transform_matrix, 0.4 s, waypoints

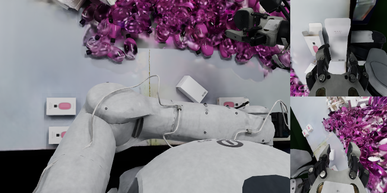R 411 -171 213, 33 72 -61, 77 -58 -28, 56. L 144 -250 55, -1 -36 -93, -100 0 1, 51. Camera 153 197 857, 11 -21 -97, -2 -98 21
right matrix: 0.555 0.766 0.326 0.411 0.378 -0.581 0.721 -0.171 0.741 -0.276 -0.612 0.213; gripper: 0.056
left matrix: -0.002 -1.000 -0.006 0.144 -0.934 0.004 -0.357 -0.250 0.357 0.005 -0.934 0.055; gripper: 0.051

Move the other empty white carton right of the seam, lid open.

right matrix: 0.286 0.885 0.366 0.435 0.547 -0.465 0.696 -0.192 0.787 0.001 -0.617 0.215
left matrix: 0.000 -1.000 -0.004 0.144 -0.937 0.001 -0.349 -0.251 0.349 0.004 -0.937 0.022; gripper: 0.047
